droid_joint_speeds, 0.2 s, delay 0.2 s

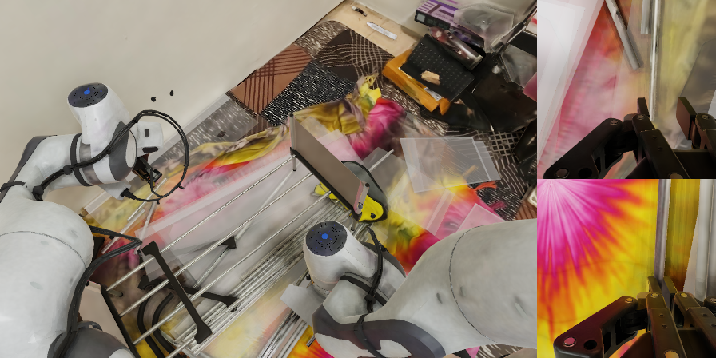R joints 20 4 6 -162 2 149 92, 250 -181 19, -29 -11 -95, 89 34 -31, 8. L joints -5 54 -14 -67 13 120 39, 741 119 74, -1 0 -100, 87 50 -1, 32. Camera 242 11 890, 40 -20 -90, -44 -90 0

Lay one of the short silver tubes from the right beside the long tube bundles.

[0.00, 0.00, 0.00, 0.00, 0.00, 0.00, 0.00, 0.74, -0.02, 0.19, 0.04, 0.07, 0.01, 0.12, 0.00, 0.64]
